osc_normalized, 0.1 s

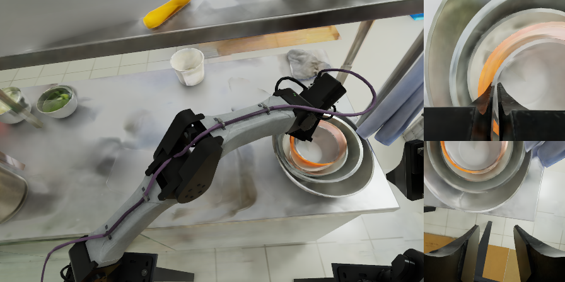R 192 -315 256, 68 19 -71, 26 -97 0, 43. L 384 -175 108, 51 -29 -81, -52 -85 -3, 3. Camera -5 -8 708, 51 13 -85, 6 -99 -12

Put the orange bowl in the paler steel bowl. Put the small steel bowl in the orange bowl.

[0.000, 0.000, 0.000, 0.000, 0.000, 0.000, -0.01, -0.001, 0.000, 0.005, 0.000, 0.000, 0.000, 1.00]
